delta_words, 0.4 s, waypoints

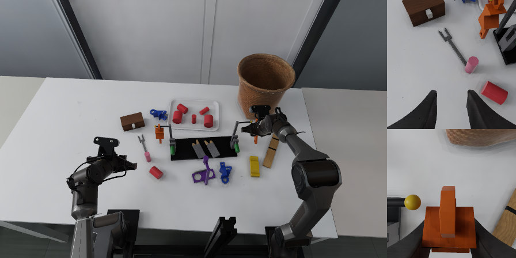R 292 832 554, 0 90 43, 100 -4 6, 36. L -251 742 373, 10 75 65, 99 0 -15, 32. Camera 937, 1 83 56, 100 -2 0

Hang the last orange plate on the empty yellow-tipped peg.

R left 2 away 5 tipaway 1 close 36 L left 3 up 5 away 3 ccw 1 open 1
